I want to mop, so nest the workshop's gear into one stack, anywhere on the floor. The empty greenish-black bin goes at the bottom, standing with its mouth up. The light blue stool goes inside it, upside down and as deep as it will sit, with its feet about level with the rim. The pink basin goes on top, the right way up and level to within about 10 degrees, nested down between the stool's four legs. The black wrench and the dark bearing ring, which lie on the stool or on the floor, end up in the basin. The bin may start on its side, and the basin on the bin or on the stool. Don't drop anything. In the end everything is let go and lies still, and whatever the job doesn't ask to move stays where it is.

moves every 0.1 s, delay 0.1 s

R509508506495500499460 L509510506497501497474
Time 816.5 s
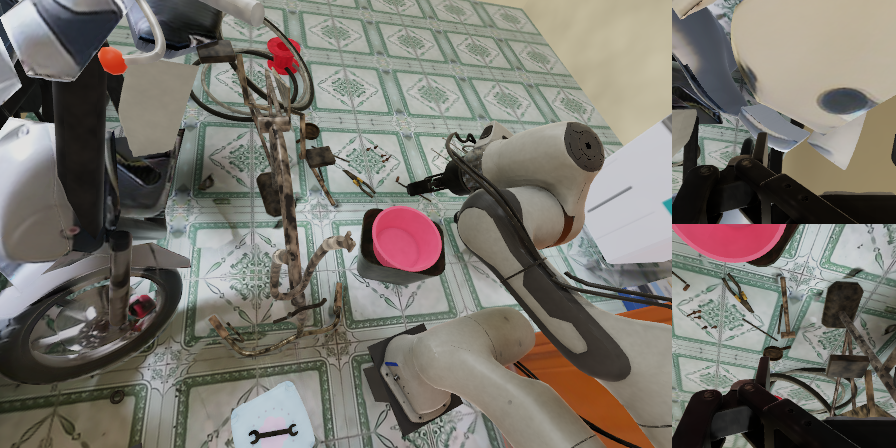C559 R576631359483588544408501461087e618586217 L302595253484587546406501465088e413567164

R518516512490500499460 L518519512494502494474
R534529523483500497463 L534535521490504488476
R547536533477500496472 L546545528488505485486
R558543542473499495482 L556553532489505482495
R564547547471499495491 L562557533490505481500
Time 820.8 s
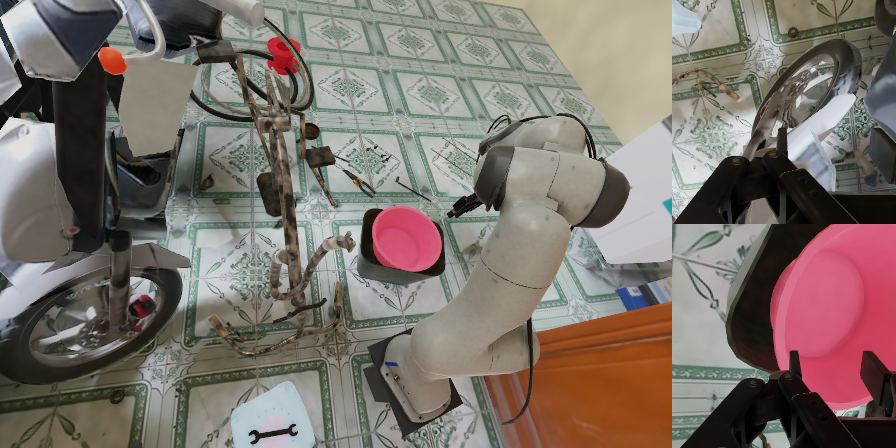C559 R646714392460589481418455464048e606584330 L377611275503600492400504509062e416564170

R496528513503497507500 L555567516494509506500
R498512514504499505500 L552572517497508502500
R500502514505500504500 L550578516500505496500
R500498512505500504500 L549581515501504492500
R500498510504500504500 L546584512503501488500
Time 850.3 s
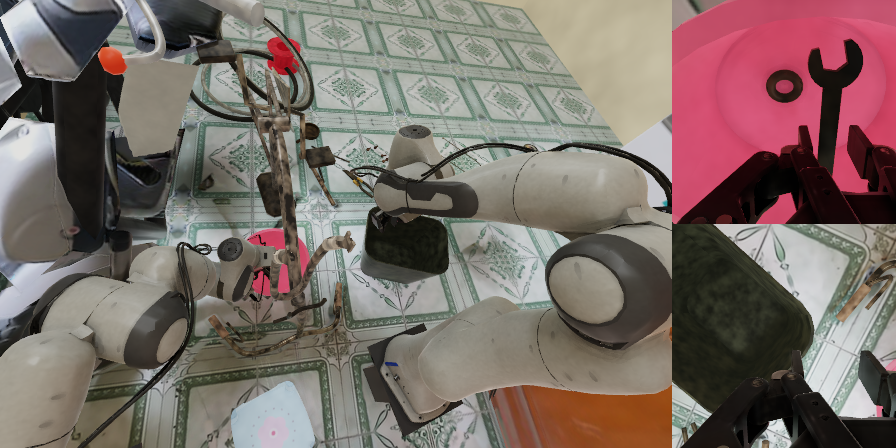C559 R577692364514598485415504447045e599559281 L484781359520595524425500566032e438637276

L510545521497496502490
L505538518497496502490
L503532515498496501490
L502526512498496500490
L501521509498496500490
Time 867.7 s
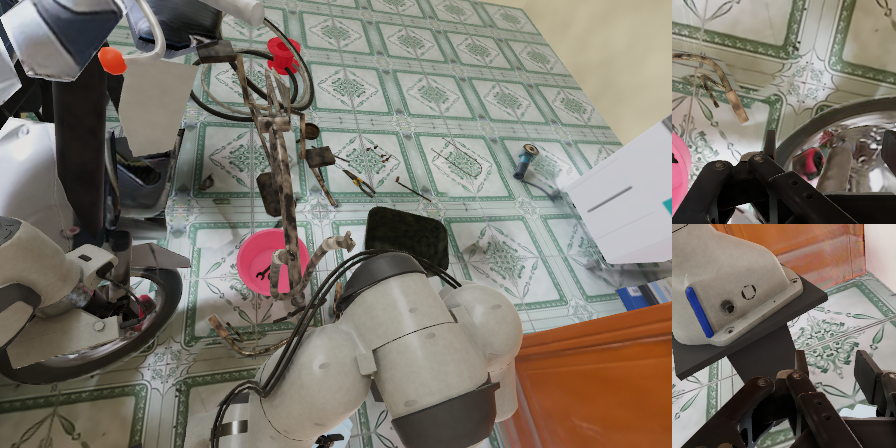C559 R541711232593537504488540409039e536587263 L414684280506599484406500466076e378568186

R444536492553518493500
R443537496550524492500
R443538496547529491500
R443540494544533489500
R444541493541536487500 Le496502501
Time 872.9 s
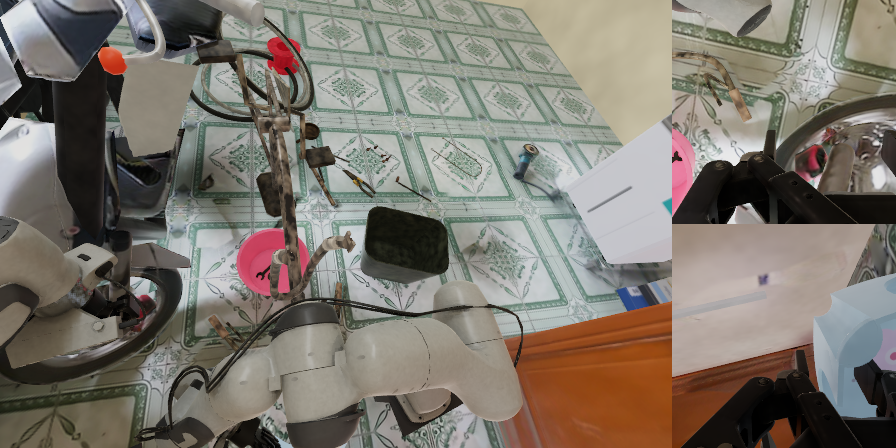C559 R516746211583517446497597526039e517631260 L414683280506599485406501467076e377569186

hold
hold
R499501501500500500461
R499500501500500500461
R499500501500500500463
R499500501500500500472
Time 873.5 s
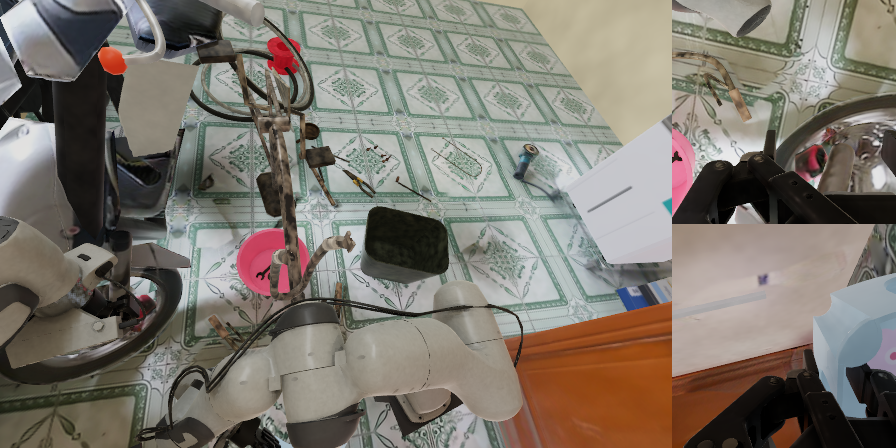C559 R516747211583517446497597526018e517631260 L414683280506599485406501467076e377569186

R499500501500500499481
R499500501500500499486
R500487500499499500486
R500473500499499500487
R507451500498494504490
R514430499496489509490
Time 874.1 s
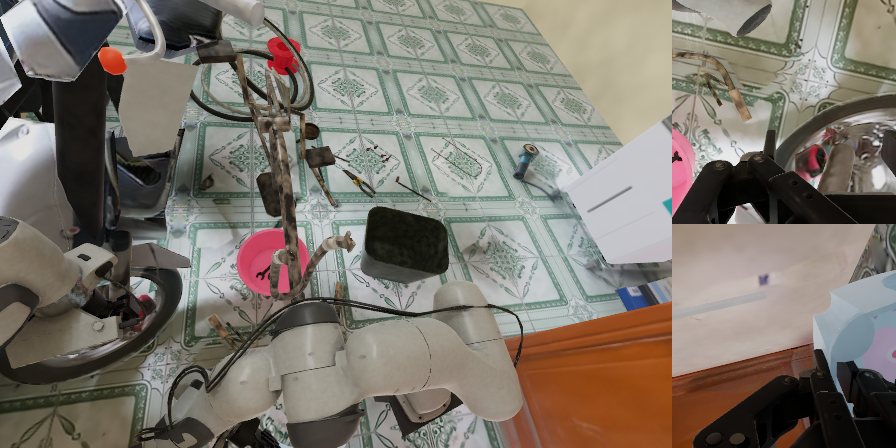C559 R515744211583517446496597525013e518625259 L414683280506599485406501467076e377569186

R531417503489482518490
R546412506483477525490
R556415516474479529490
R561420525467483530490
R559424535461488529490
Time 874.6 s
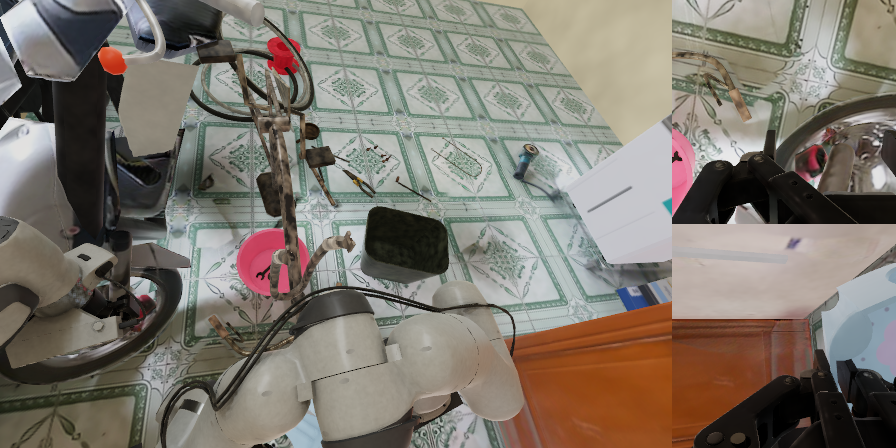C559 R525718212587530460465594495012e530599259 L414683280506599485406501467076e377569186

R554426541459491528490
R546425542460490529490
R540423539462487532490
R534421533466482535490
R531419528470478538490
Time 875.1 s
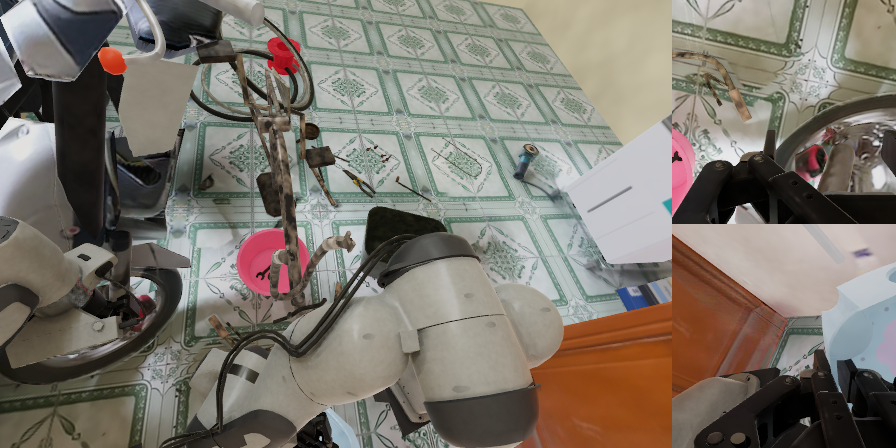C559 R539694225580539454441560446012e556572268 L414683280506599485406501467076e377569186

R528420524475475537490
R525422522480475536490
R521435519485479531490
R518447517489482526490
R514466512493489516490
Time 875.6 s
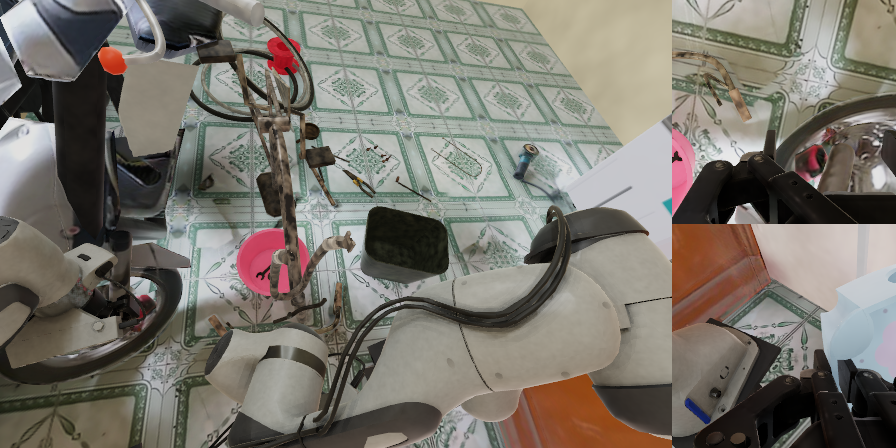C559 R545669232571560463444516419012e589560271 L414683280506599485406501467076e377569186

R510480508496493509490
R506490505498496503490
R503494504
R501494503
R499494502
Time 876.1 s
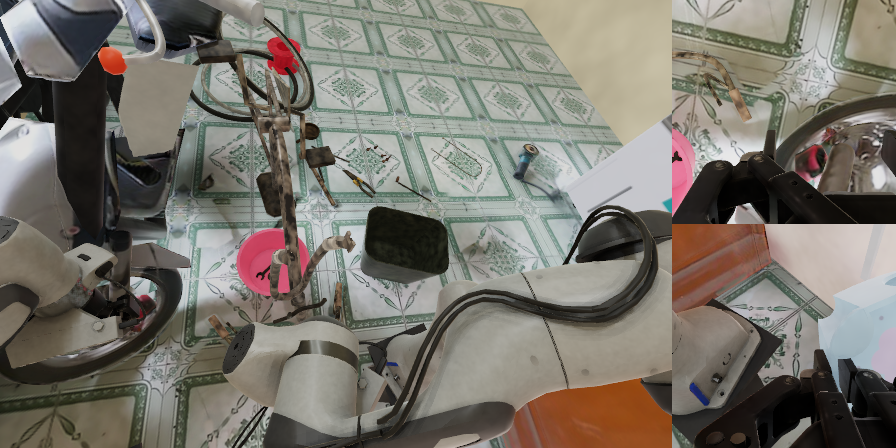C559 R548666234568564465447510416012e602559271 L414683280506599485406501467076e377569186

R499493502
R498493501
R497494501
R497495500
R498497500
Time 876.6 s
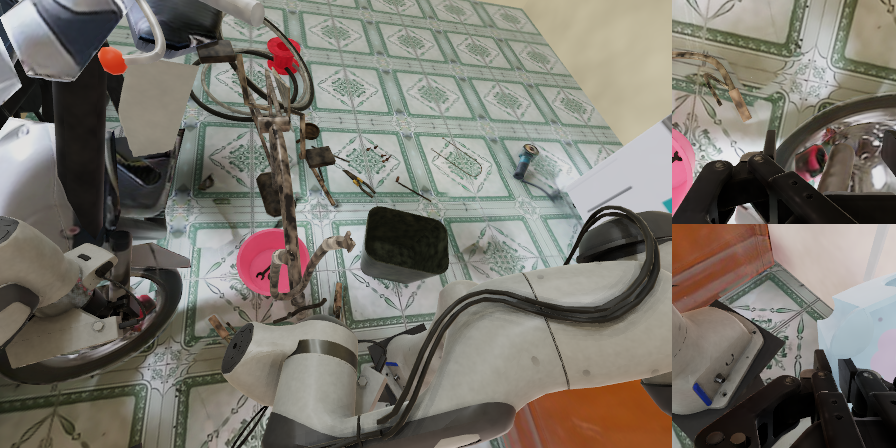C559 R548664234569564465448509415012e602559271 L414683280506599485406501467076e377569186

hold
hold
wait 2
R502488503499498506490
R503476507498495511490
R505454513495491521490
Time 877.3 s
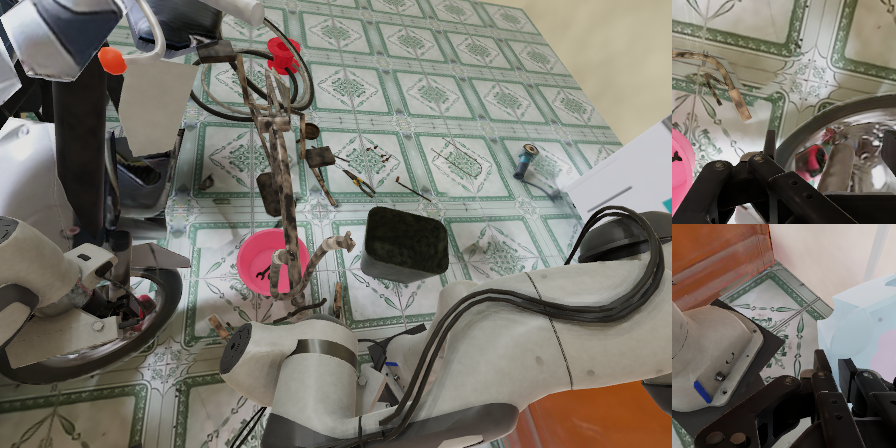C559 R548662235568565466450508414012e608561271 L414683280506599485406501466076e377569186

R507438518493489529490
R510424523491489536490
R512418527490491539490
R515417531489494540490
R517418533489496539490
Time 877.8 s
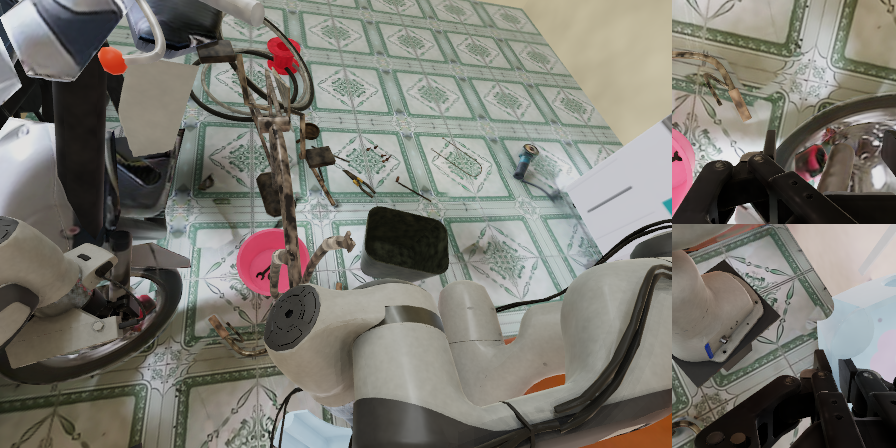C559 R550636243544584468464484408012e635570272 L414683280506599485406501466076e377569186

R519422536490499538490
R520425537491501536490
R524429540493504534490
R528432541495507532490
R535437543499512528490
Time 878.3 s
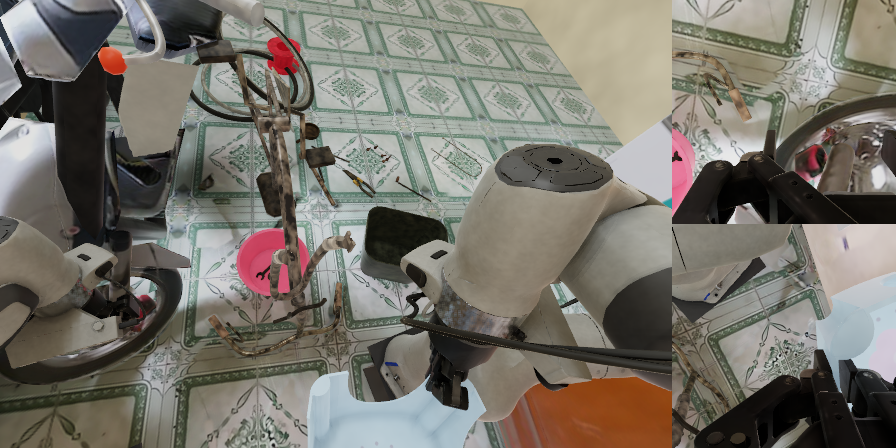C559 R561607258505592461474463411012e661592270 L414683280506599485406501466076e377569186

R540441544502515526490
R546447545505524522490
R549450546507531519490
R549456544507540515490
R547460541506546512490
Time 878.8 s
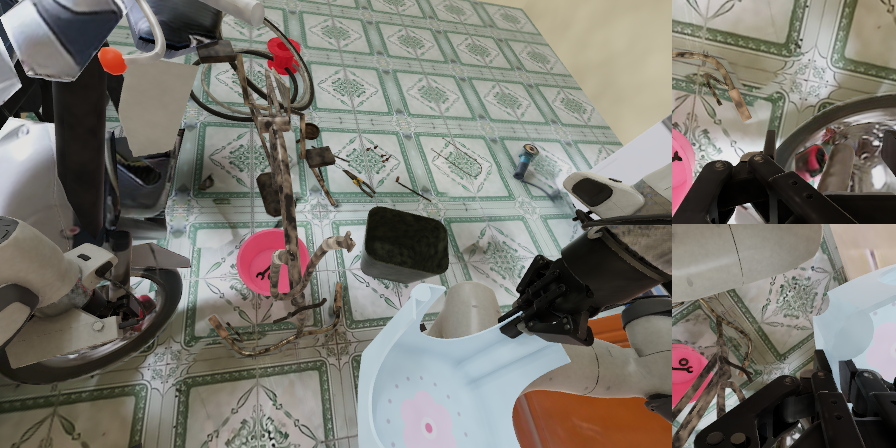C559 R582589274470592475458464417012e670610259 L414683280506599485406501466076e377569186

R539466537505550509490
R533469536504551507490e479502436
R525474534503552505490e472495436
R520478534503552503490
R513484534504553500490
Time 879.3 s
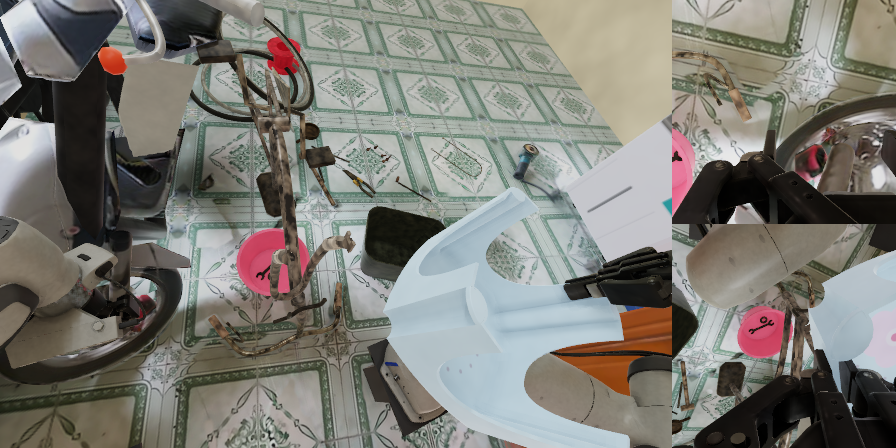C559 R600581284457590508418465455012e665618236 L414683280506599485406501466076e377569186

R508489535504552499490
R500497537505551495490
R493505540505550492490e448485450
R484516545503549487490e441479453
R479525550502548483490
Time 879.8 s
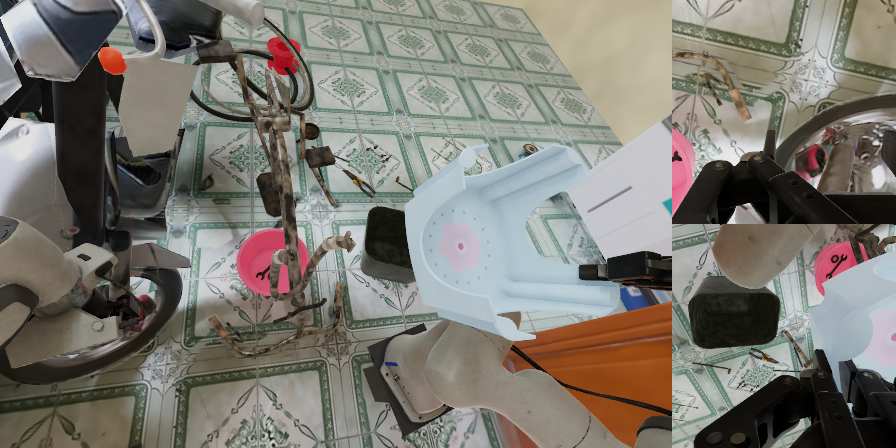C559 R605582290480592535405474515012e649615217 L414683280506599485406501466076e377569186

R476536556498546478490
R475544561494544475490
R478553568489540475490
R482559573484537476490
R489563576480531481490e435413535
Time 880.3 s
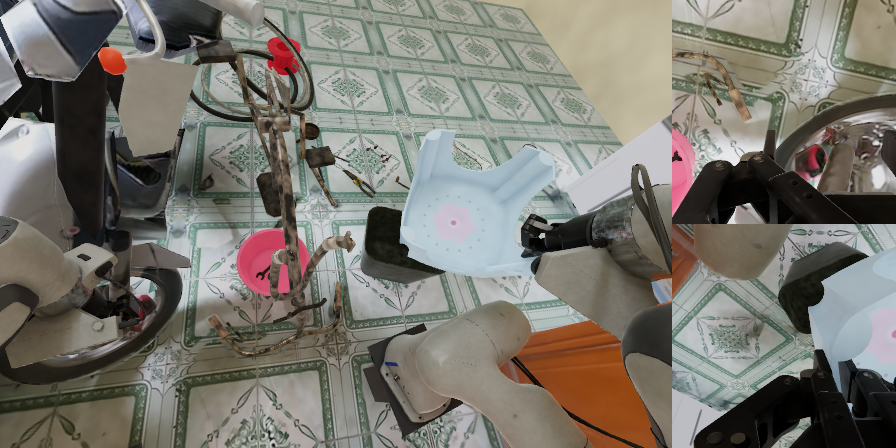C559 R599599305528593524425506566012e625602209 L414683280506599485406501466076e377569186

R495565577477526486490e440409554
R503566576476519493490
R508566575476515498490
R515567572478510504490
R521567569479507508490
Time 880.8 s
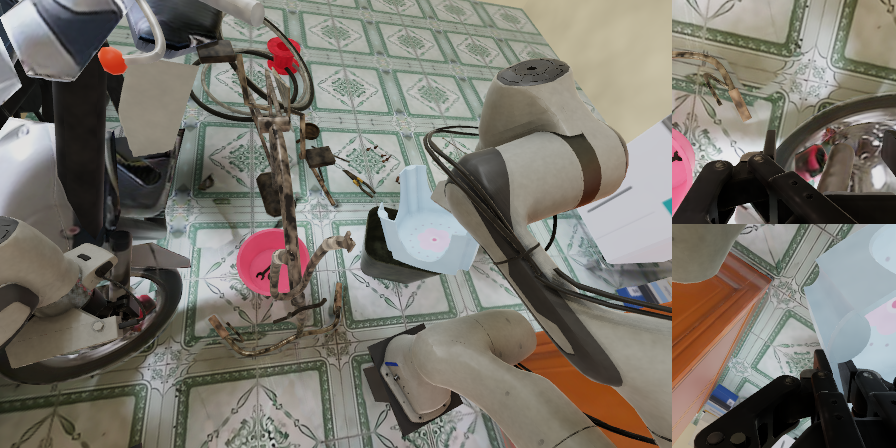C559 R601624328539591486446535577012e607577225 L414683280506599485406501466076e377569186

R528568565482502512490
R532567562484498515490
R537565558489493518490
R541564554492490520490
R546565549498486521490
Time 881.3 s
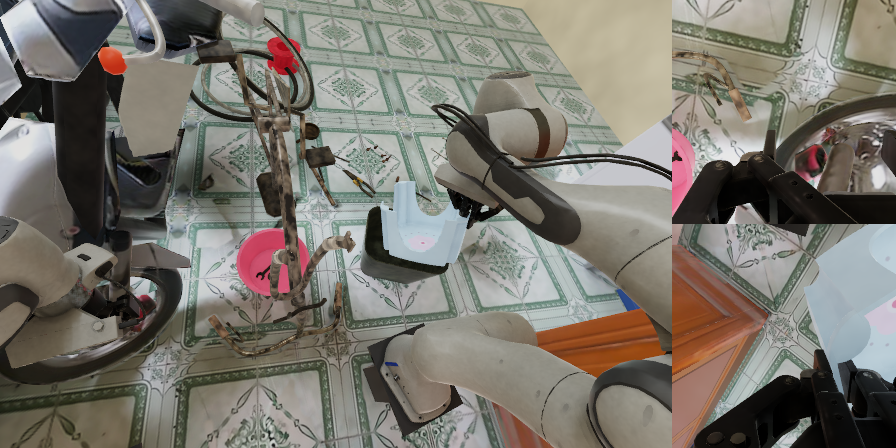C559 R614649347522592468438538569012e605563250 L414683280506599485406501466076e377569186

R548566545503484523490
R549568538510482523490
R548572531516481524490
R541578522521481522490
R536581515525482520490
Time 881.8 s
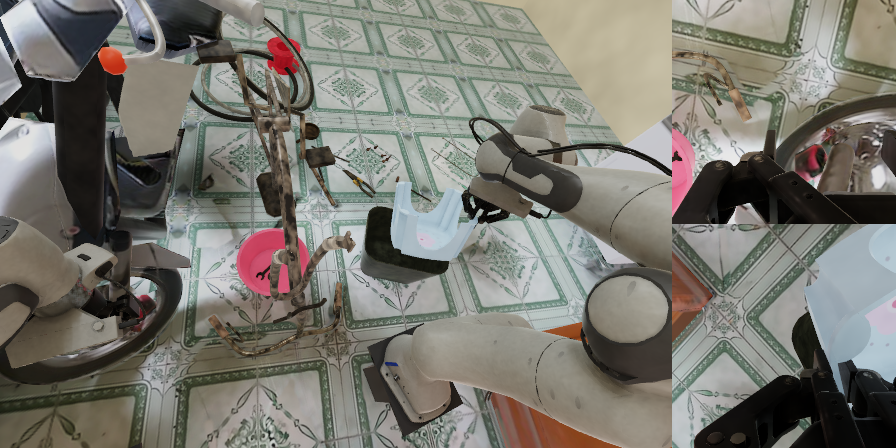C559 R636673360501598482417511555012e608560265 L414683280506599485406501466076e377569186

R522582509521487515490
R511581505516491510490
R501570505509495505490
R497559507505497501490
R497539508
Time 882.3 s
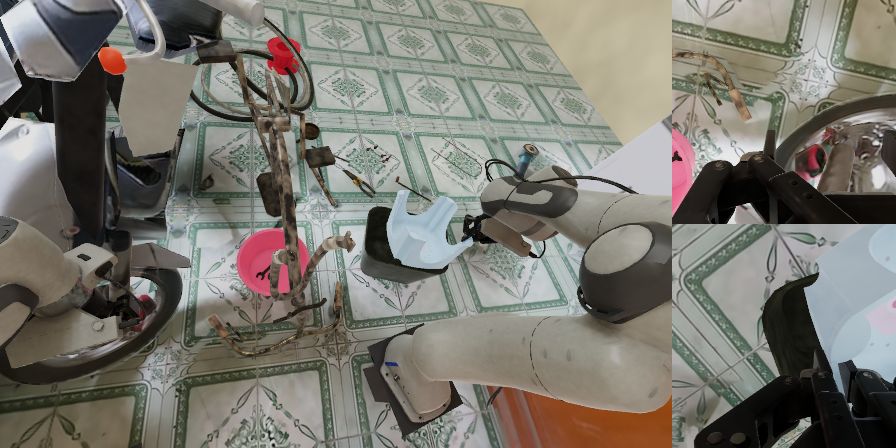C559 R643699360487599500411489545012e610560275 L414683280506599485406501466076e377569186

R499523507
R500512506
R500505506503501500490
R500502506503501500490
R500502506503501500490
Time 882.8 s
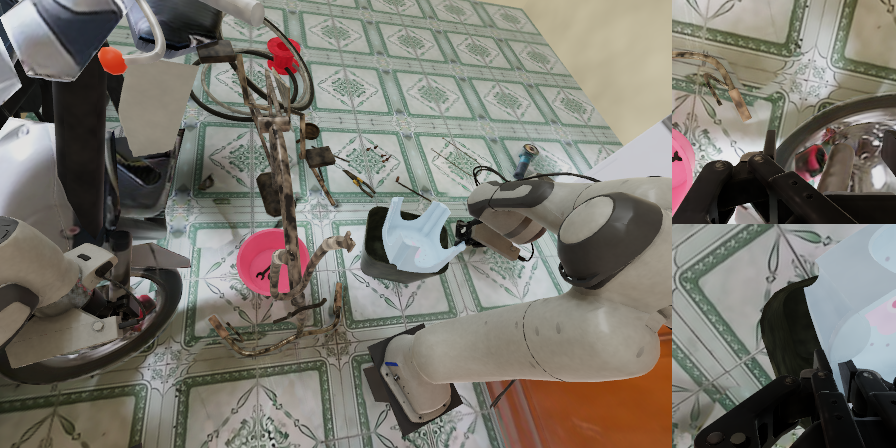C559 R643704361489599499411490544012e609561284 L414683280506599485406501467076e377569186

R500502504
R499503502
R499503500
R499502499
R499502498
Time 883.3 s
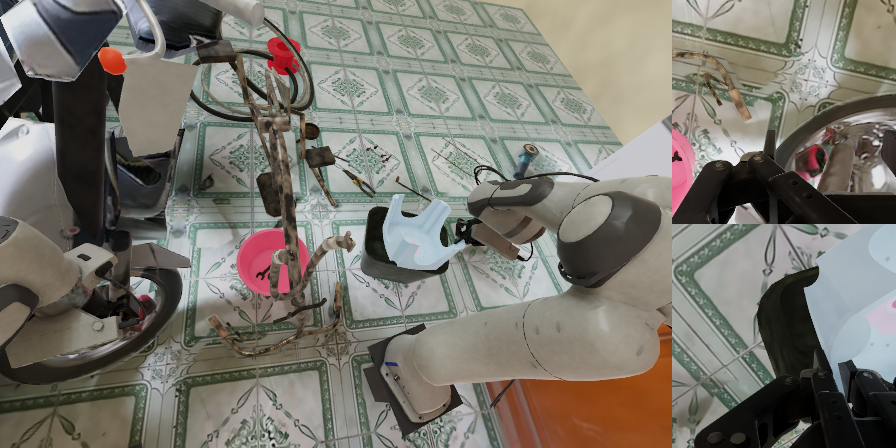C559 R643704362489599501411489544012e609561284 L414683280506599485406501467076e377569186

R499501499
hold
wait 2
R501505503506505498490
R502511507511509497490
R502516507514512496490
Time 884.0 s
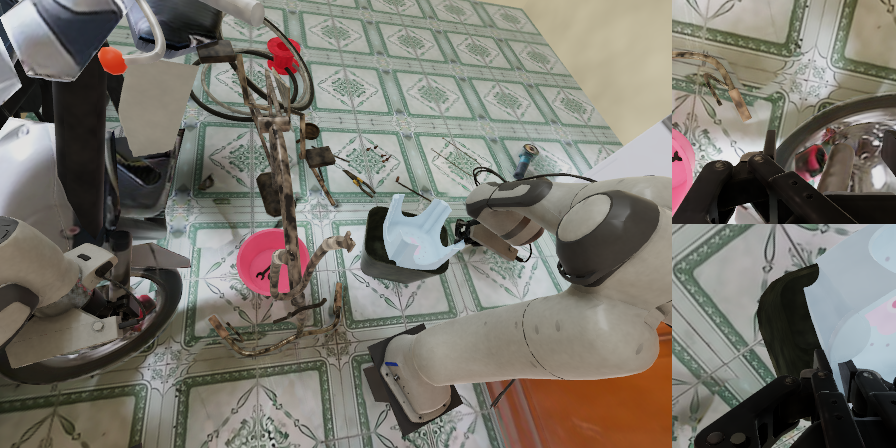C559 R643705364491599507412488547012e608561286 L414683280506599485406501467076e377569186

R502519506514512496490
R502522504510509496490
R503525502507505496490
R504529502503502496490
R505532503500500496490
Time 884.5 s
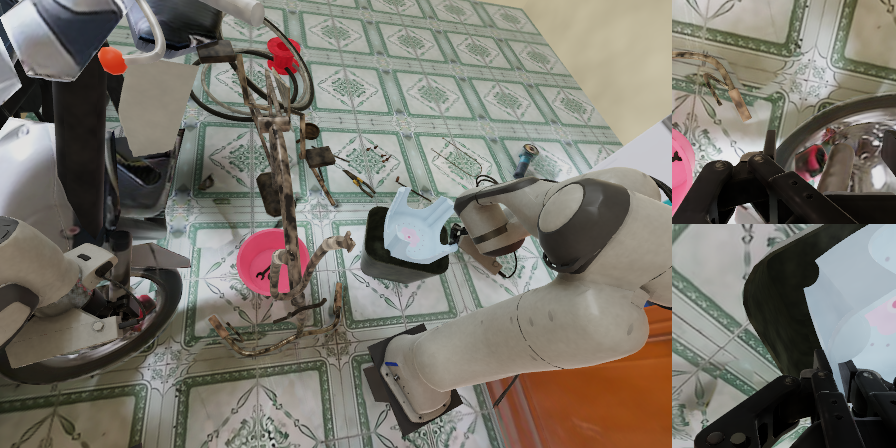C559 R642713364494597523419482556012e604563294 L414683280506599485406501467076e377569186

R506531507499499497490
R507528509499499497490
R508522510
R506516510
R504509511
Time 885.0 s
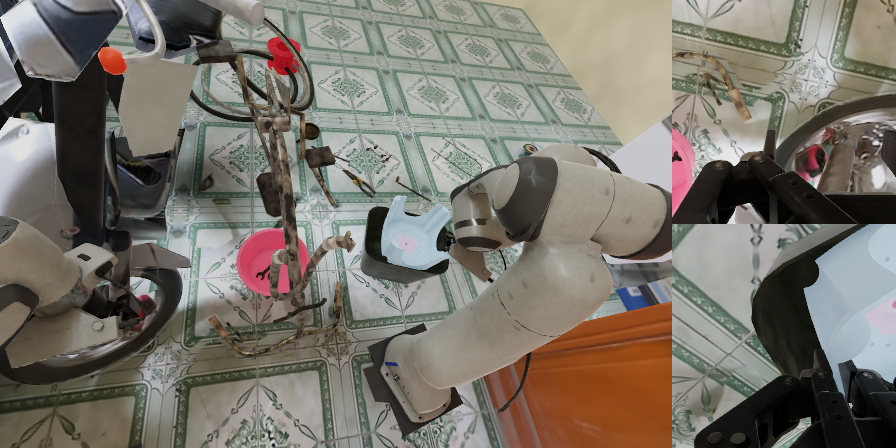C559 R643723363499598521418487556012e598567308 L414683280506599485406501467076e377569186

R502504511
R500501511
R499500510501499503490
R499500509501499503490
R499500509501499503490
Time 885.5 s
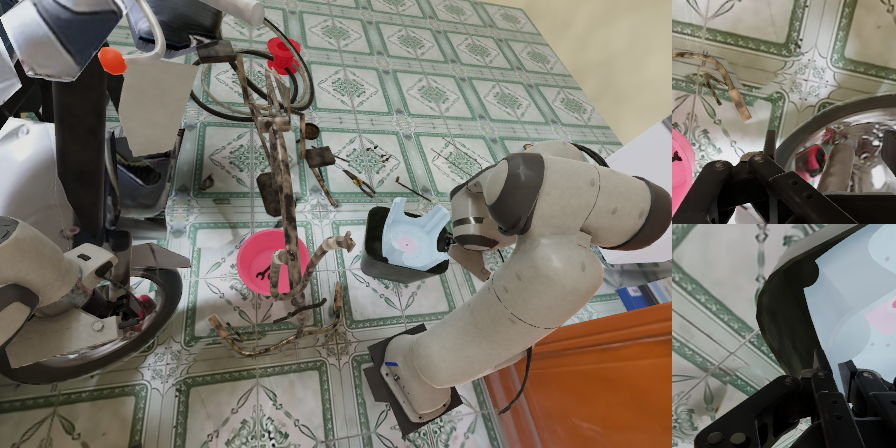C559 R644724364499598521418487556012e597569311 L414683280506599485406501467076e377569186

R500500507
R500501504
hold
hold
hold
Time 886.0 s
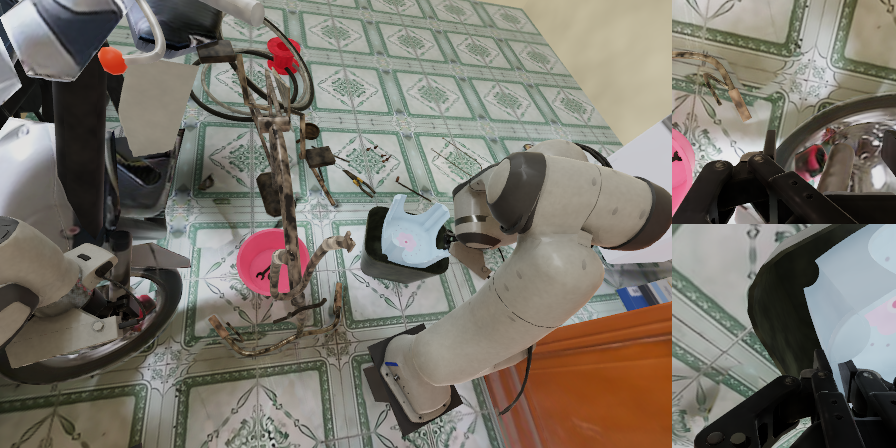C559 R644724366497597522418485555012e598569311 L414683280506599485406501467076e377569186

hold
hold
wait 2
R500512500
R499525500
R500537500
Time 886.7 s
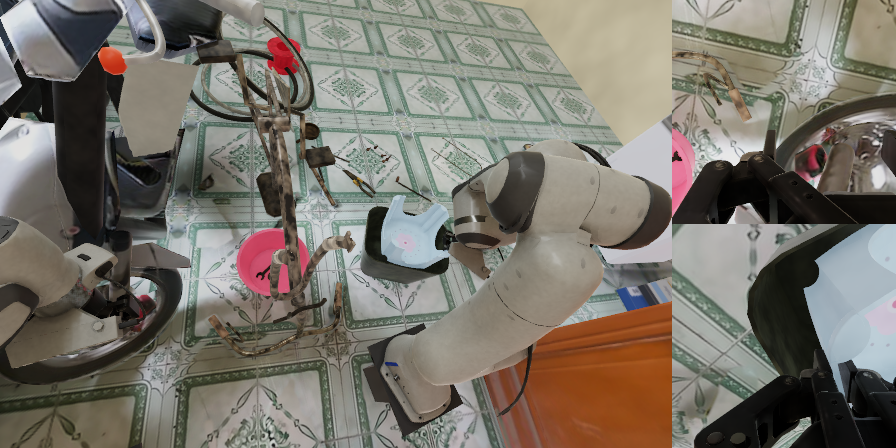C559 R643725365496597522418484555012e598571314 L414683280506599485406501467076e377569186

R503545501
R505543501
R506538502500501498490
R505533503
R504528503
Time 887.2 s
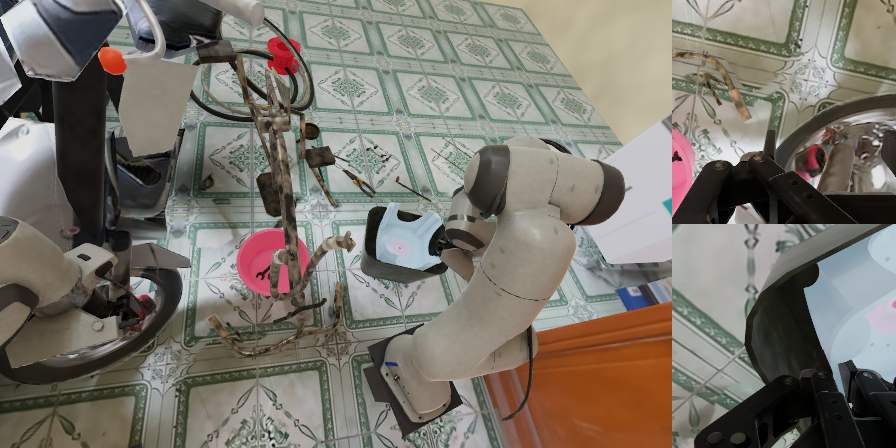C559 R643739365496597522418484555012e597579326 L414683280506599485406501467076e377569186

R504524502
R504522502
R504518501
R504514500
R503509500
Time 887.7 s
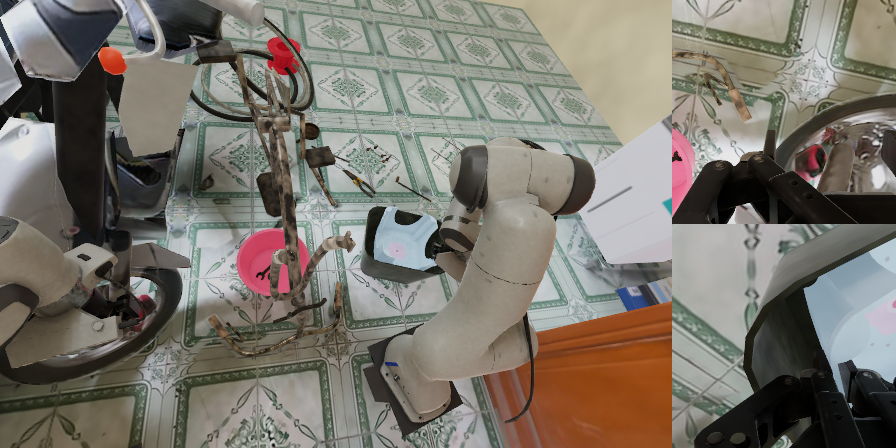C559 R643746365496597522418484555012e596585333 L414683280506599485406501467076e377569186

R503505500
R502502500
R502501500
R502501500
R502501500
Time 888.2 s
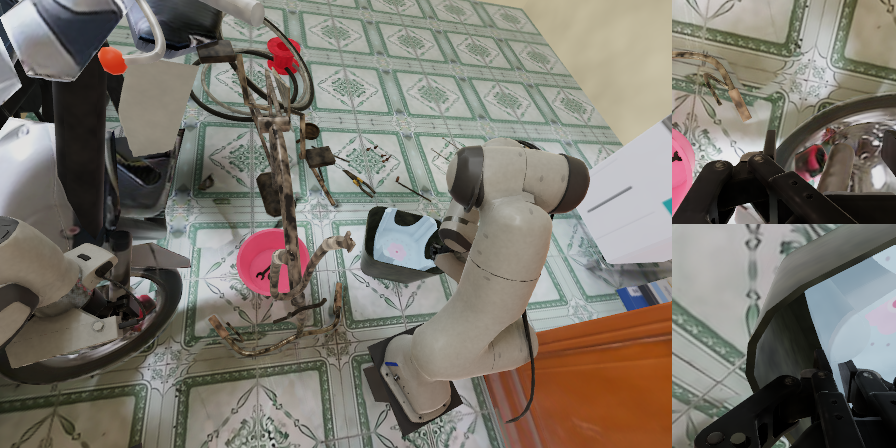C559 R643747365496597522418484555012e596587334 L414683280506599485406501467076e377569186

R502501500
R502501500
hold
hold
hold
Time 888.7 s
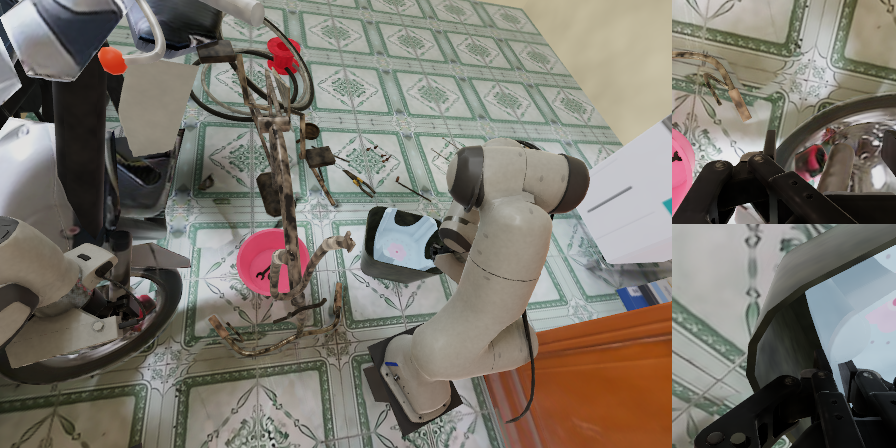C559 R644747366497597523418484555012e596587334 L414683280506599485406501467076e377569186

hold
hold
R500500499499500500517
R500500499499500500517
R500500499499500500517
R500500498499500500509
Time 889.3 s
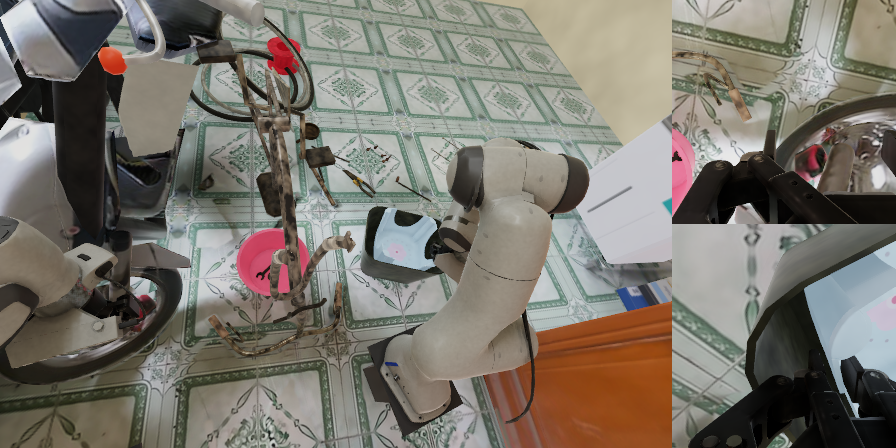C559 R644747367497597524418484555028e596587334 L414683280506599485406501467076e377569186

R502489496
R505476497
R504453495
R500432494
R484416495503498502519
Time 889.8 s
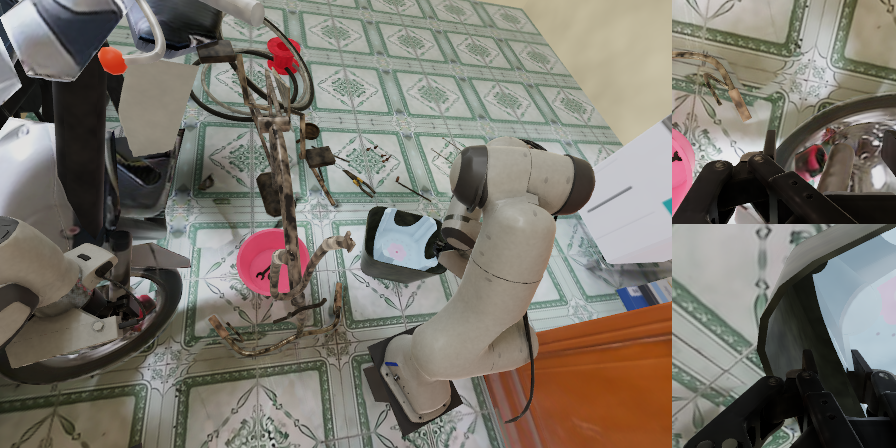C559 R648741367499598520417488555029e597582328 L414683280506599485406501467076e377569186

R466408496505495503519
R438418501506487502518
R416432505506482502508
R401455507505476499500
R397473507504474496500
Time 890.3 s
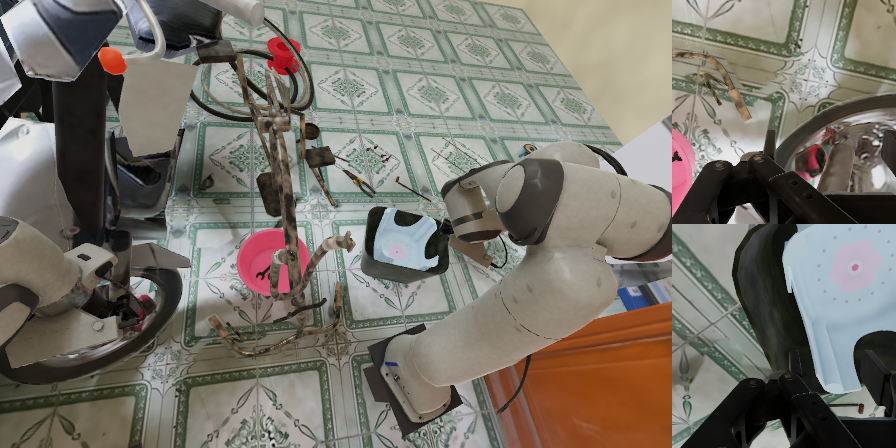C559 R635713375500597525408490538048e598565304 L414683280506599485406501467076e377569186

R399492506503472493500
R403505505502472490500
R409518504500472490500
R414528504499473489500
R420538504497475492500
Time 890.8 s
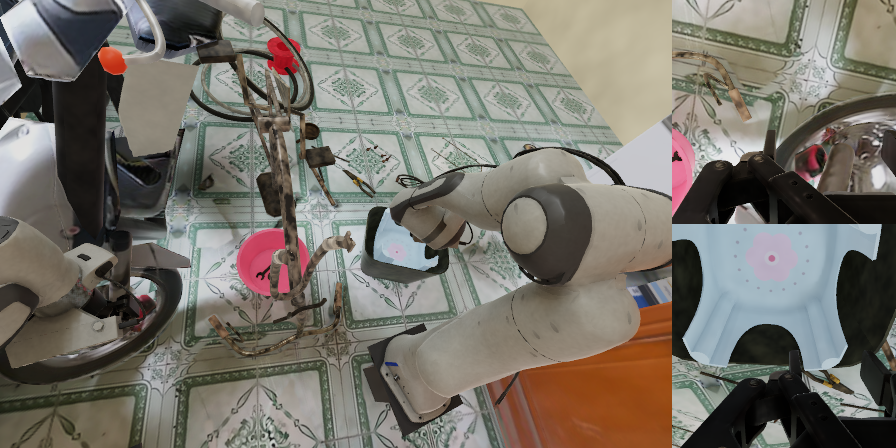C559 R598711382501595531400501501048e592564299 L414683280506599485406501467076e377569186

R423544506495476494500
R426549508492478499500
R429552509489479502500
R431554509486480507500
R431557507482481510500
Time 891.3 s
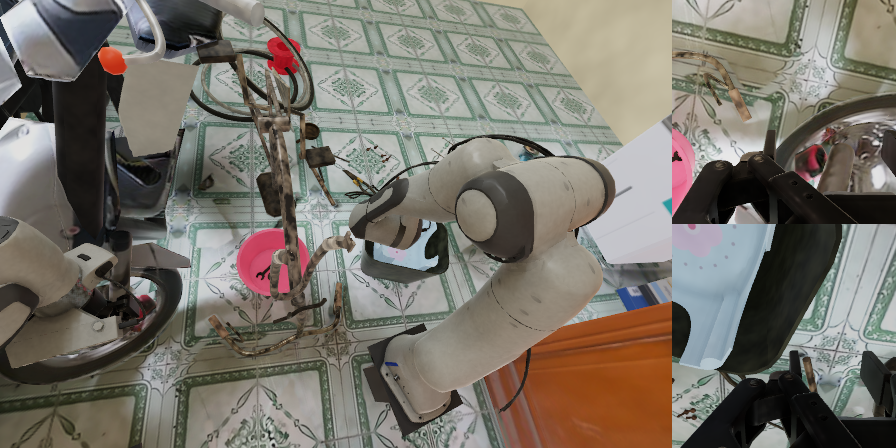C559 R567724386493597525405501470048e583572313 L414683280506599485406501467076e377569186

R431559504478482513500
R431561502476482515500
R432565497475483517500
R432569493474483518500
R438570489476485517500
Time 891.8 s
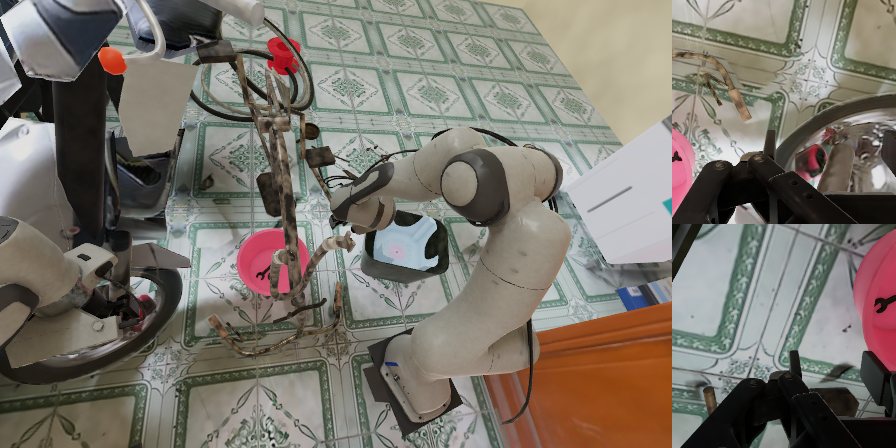C559 R541742387472596496416474453048e587587333 L414683280506599485406501467076e377569186

R442570486478487516500
R454562485482490512500
R463553484485491509500e495561530
R477536486490494506500
R488522488493495503500
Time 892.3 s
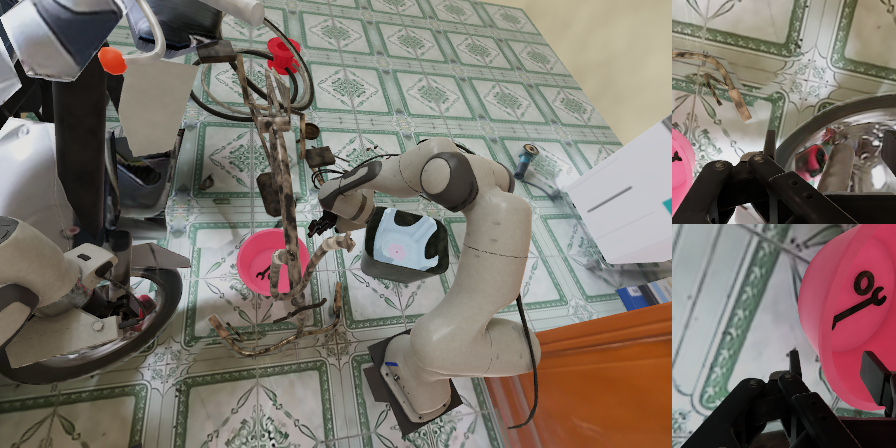C559 R524761386459588477427453451048e590608347 L414683280506599485406501467076e377569186

R495511487495496501500
R498505486495496500500
R500504484495496499500
R500504483495496499500
R502505486496497499500
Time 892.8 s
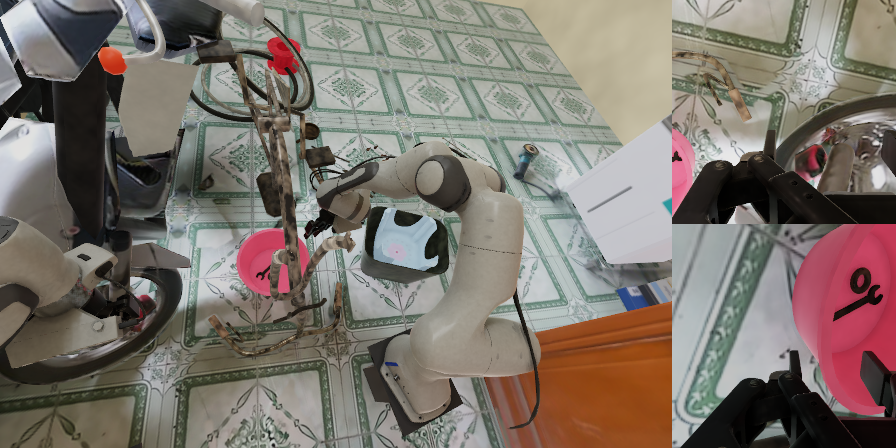C559 R522763385457586474429450451048e589612349 L414683280506599485406501467076e377569186

R502505490498498498500
R503505494
R503503497
R502502499
hold
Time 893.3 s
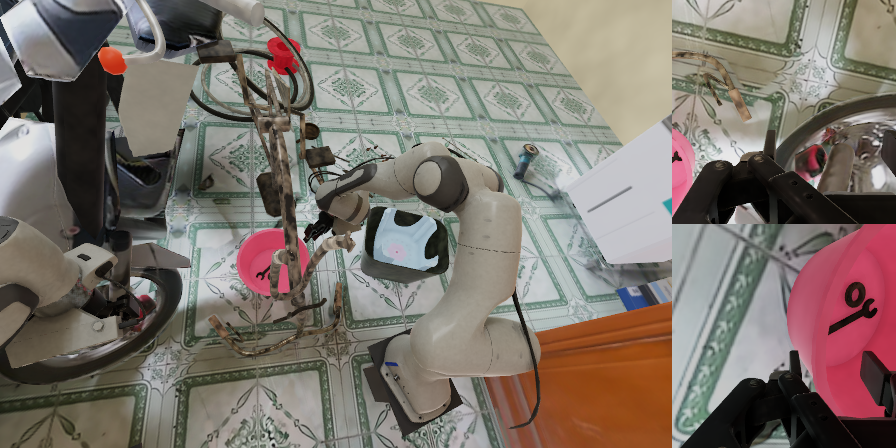C559 R523764383459586471429450451048e589613349 L414683280506599485406501467076e377569186

R501499501
R501498502
R501498502
R500498501
R500498501
hold
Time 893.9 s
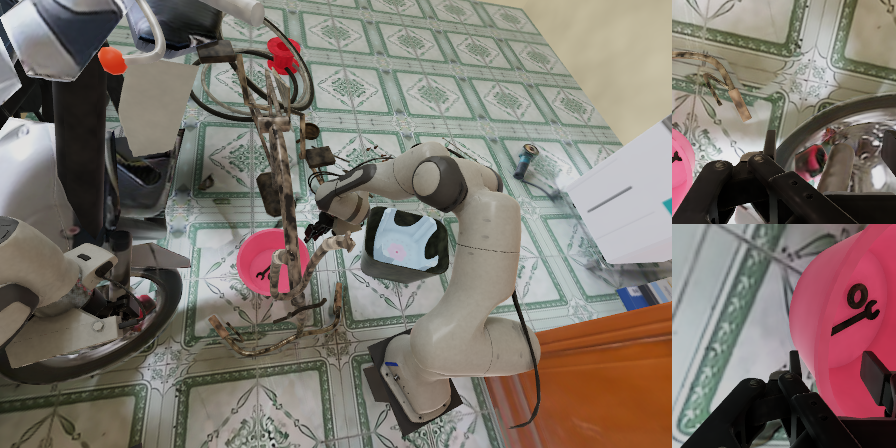C559 R523765383459587471429450451048e588613349 L414683280506599485406501467076e377569186

hold
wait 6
R495510495
R490520492
R486529490
R484536490
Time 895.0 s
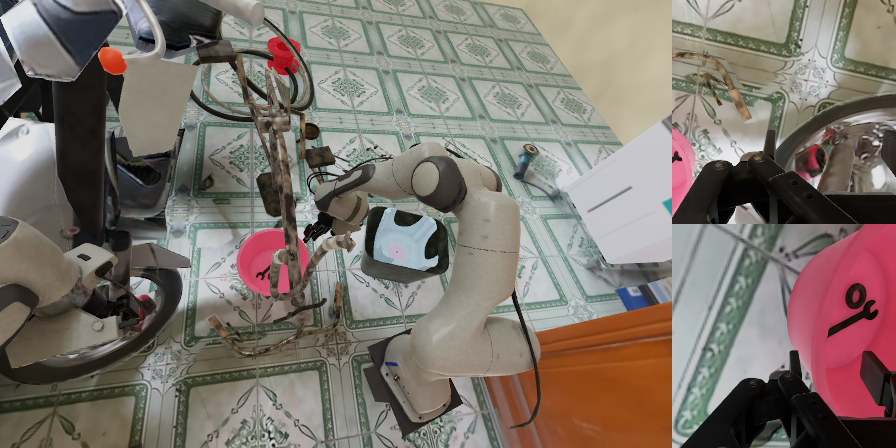C559 R521766381460587470429450451048e587614349 L414683280506599485406501467076e377569186

R485539493
R485539497
R487535500
R489530502
R492524503
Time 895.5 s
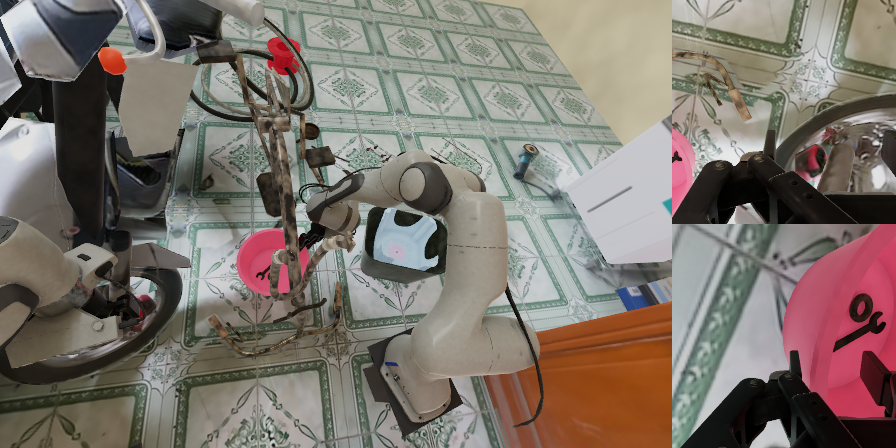C559 R517775377460587470429450451048e584621351 L414683280506599485406501467076e377569186

R494520504
R496516505
R497513505
R497511505
R498511505
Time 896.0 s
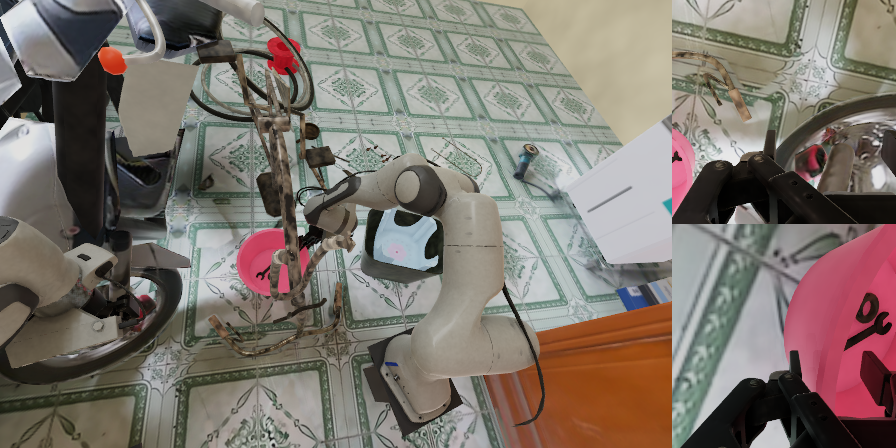C559 R516778377460587470429450451048e583624352 L414683280506599485406501467076e377569186

R498510504
R498511504
R498510503
R499507502
R499504501
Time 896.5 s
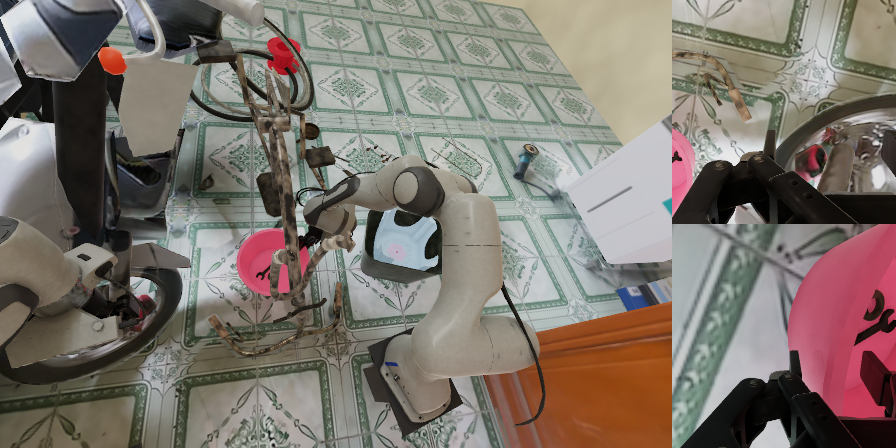C559 R515780378460587471428450451048e583626352 L414683280506599485406501467076e377569186

hold
hold
R500498500
R500498500
R501498499
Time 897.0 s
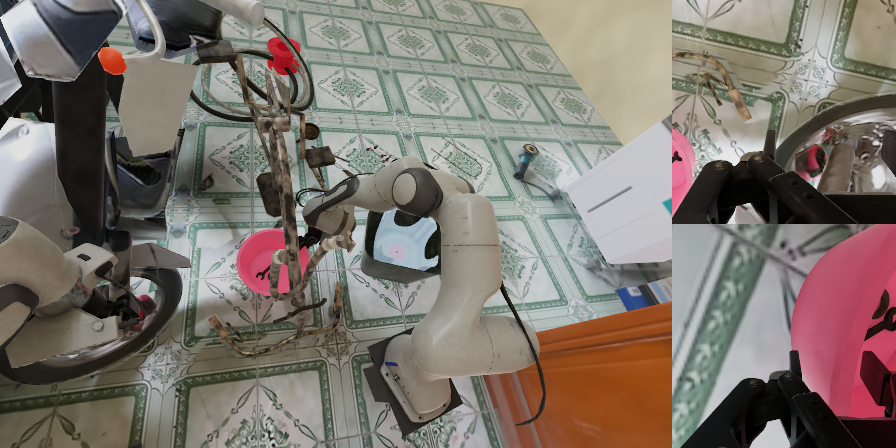C559 R515781378459587471428450451048e582627352 L414683280506599485406501467076e377569186

R501498499
R501498499
R501498499
R501498499
R501498499
R501498499499500500460
R501497499499500500460
R501497499499500500460
R501497499499500500464
R501498499499500500473
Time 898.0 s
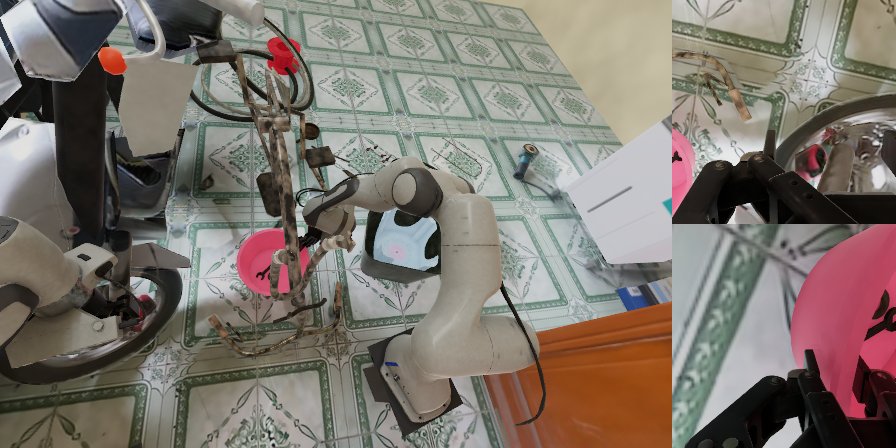C559 R515781378459587471429450451017e582627352 L414683280506599485406501467076e377569186

R501498499499500500483
R500498498499500500484
R499498498499500500484
R503484501499500500484
R507471503
R518449508499502500490
